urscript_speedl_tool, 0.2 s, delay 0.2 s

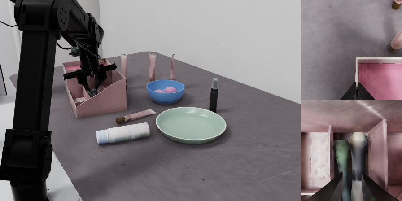R -200 359 919, -7 91 40, 93 -9 36, 21. L -214 304 1086, 59 77 24, 38 0 -92, 2. Camera 415, 0 40 92, 100 0 0

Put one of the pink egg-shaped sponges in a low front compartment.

speedl(in_tool([0.019, 0.012, -0.099, 0.01, -0.02, 0.03]), a=5) # right
rq_move(200) # right
speedl(in_tool([0.000, 0.000, 0.000, 0.00, 0.00, 0.00]), a=5) # left
rq_move(255) # left
